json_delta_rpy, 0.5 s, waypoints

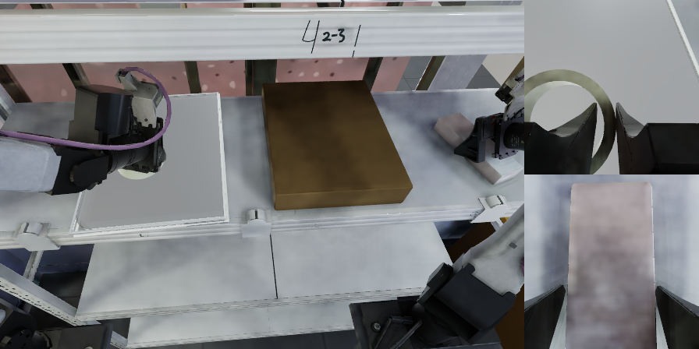R 382 -586 20, 77 25 -58, 29 -96 -3, 86. L 348 148 75, 77 -25 -58, -31 -95 0, 18. Camera -95 -16 568, 61 -7 -79, -8 -100 3

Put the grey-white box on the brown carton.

{"right": {"position": {"x": 0.3, "y": -1.6, "z": 5.2}, "rotation": {"roll": -0.6, "pitch": -0.8, "yaw": 0.0}, "grip": 0.24}, "left": {"position": {"x": 0.0, "y": 0.0, "z": -0.1}, "rotation": {"roll": 0.0, "pitch": 0.1, "yaw": 0.1}, "grip": 0.00}}
